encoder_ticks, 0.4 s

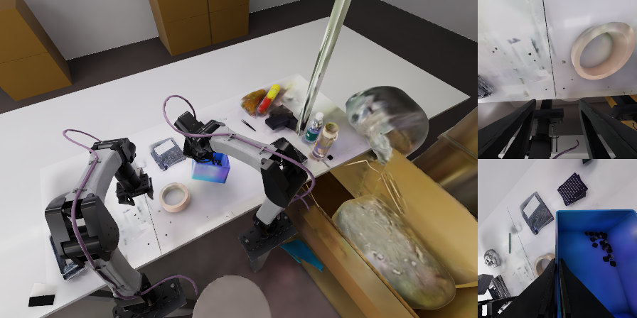R joints 21 84 70 -47 6 52, 343 -114 196, 49 8 -87, -44 -83 -33, 5. L joints -19 108 91 -83 2 -11, 289 125 142, -19 3 -98, -13 -99 0, 60. Camera -167 -14 873, 49 -28 -82, -50 -87 0
2291,3000,2841,1517,2115,2637,5,1837,3278,3078,1099,2072,1920,60

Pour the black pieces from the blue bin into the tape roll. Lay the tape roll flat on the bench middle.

2358,3040,2943,1460,2037,2754,0,1908,3111,3028,1136,2037,1968,60
